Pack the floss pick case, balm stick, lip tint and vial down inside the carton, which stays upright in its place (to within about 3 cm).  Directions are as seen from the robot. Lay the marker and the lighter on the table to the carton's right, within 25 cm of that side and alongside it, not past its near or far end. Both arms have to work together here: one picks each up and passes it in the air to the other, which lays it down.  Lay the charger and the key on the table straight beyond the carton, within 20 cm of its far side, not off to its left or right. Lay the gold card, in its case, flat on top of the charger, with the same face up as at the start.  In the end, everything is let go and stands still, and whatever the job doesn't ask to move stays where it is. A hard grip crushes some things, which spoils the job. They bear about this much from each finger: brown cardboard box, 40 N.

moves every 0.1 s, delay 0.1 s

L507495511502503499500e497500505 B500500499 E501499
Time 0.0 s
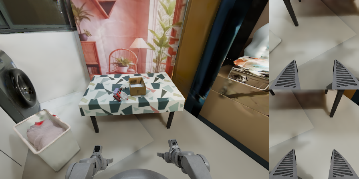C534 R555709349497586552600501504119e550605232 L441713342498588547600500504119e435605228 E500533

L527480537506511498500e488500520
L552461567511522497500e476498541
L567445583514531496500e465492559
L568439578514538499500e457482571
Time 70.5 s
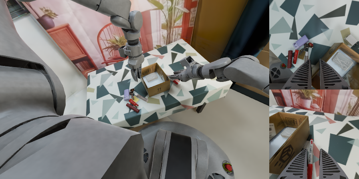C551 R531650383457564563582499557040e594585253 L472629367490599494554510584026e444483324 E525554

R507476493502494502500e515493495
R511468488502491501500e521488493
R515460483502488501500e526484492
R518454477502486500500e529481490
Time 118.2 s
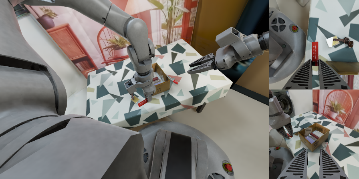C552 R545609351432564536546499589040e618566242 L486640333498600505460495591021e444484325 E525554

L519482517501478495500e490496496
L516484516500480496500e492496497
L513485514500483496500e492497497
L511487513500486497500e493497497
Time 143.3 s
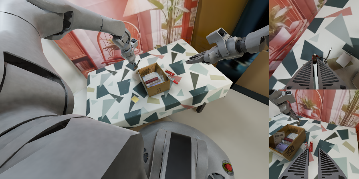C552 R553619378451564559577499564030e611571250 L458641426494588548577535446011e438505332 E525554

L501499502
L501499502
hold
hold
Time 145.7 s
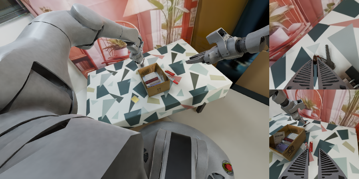C551 R553618378451563560577499564030e611571251 L469652438490584553587534463011e457521335 E525554

L500505499499501500514
L501502499500501499509
L500501499500500500505
hold
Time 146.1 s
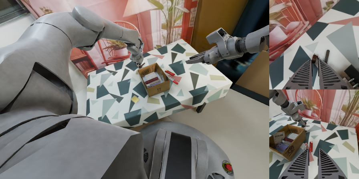C551 R553618378451563560577499564030e611571251 L469654437491585553587533463020e457522335 E525554

L499499502
hold
L500495497
L500490495
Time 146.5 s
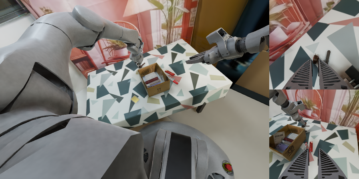C551 R553618378451563560577499564030e611571251 L469653438490584553587533463020e457521335 E525554

L500485495
L500484495
L499485496
L498491499
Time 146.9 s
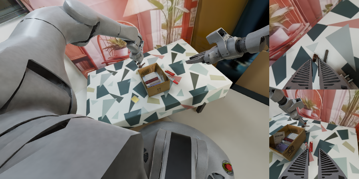C551 R553618378451563560577499564030e611571251 L470649435491584553587533463020e454517335 E525554

L498496500
hold
hold
L498500500
L498500500
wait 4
L493502491497501501500e494496500
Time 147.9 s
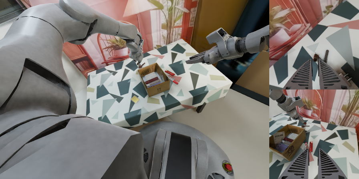C551 R553618378451563560577499564030e611571251 L469647435490584553587533463020e452514335 E525554

L478505468491504502500e480487498
L464507441483506503500e464478496
L459504424479507503500e456475492
L465500424481506502500e458477490
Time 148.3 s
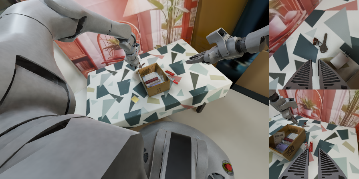C551 R553618378451563560577499564030e611571251 L459650418490592539583529453020e444510333 E525554

L478498445487504500500e470484491
L493496477495502499500e485492495
L499497496
hold
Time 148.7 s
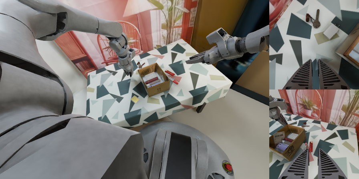C551 R553618378451563560577499564030e611571251 L452650400491596525581522445020e434504331 E525554

hold
hold
hold
L511507471493503501500e506499501
L528515403478509502500e515495502
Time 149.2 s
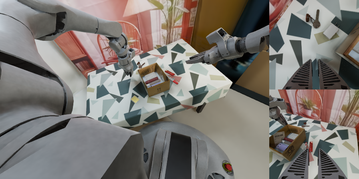C551 R553618378451563560577499564030e611571251 L452650398491597524580521444020e434504330 E525554

L532513347465514504500e521491502
L519503398477510503500e515494501
L507496436486507503500e510496501
L502497467493503502500e506498500
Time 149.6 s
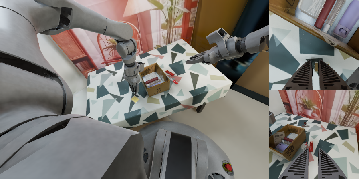C551 R553618378451563560577499564030e611571251 L462654357489599492572503430020e439502331 E525554

L501499484496501501500
hold
hold
L502500498
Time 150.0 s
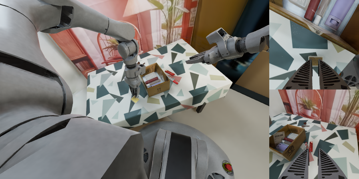C551 R553618378451563560577499564030e611571251 L462653351487598488570500429020e440501331 E525554

L502500498
L501500498
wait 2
L500500499500500500540
L500500500500500500540
L500504498500500500536
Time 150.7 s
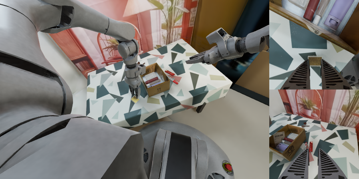C551 R553618378451563560577499564030e611571251 L462653351487598487571500429046e441501331 E525554

L499508497500501500517
L500507498500501500509
L500507500
L500508501
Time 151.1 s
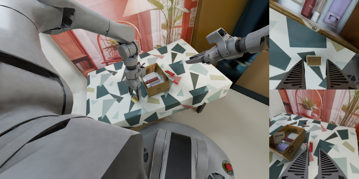C551 R553618378451563560577499564030e611571251 L462655349487598487570499429072e441502332 E525554

L500506502
L500506503
L500506503
L500505503501500500495
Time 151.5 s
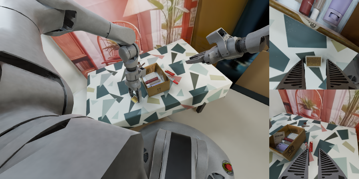C551 R553618378451563560577499564030e611571251 L462657348487598486570499429072e441504332 E525554

L501502504501500500495
L501501504502500500490
L501501504501500500490
L501501502501500500490
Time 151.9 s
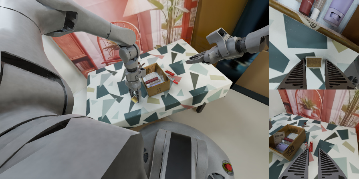C551 R553618378451563560577499564030e611571251 L462658349487598487570500429061e441504332 E525554

L500500503501500500490
L500500501501500500490
L500500501500500500490
L500500501500500500495
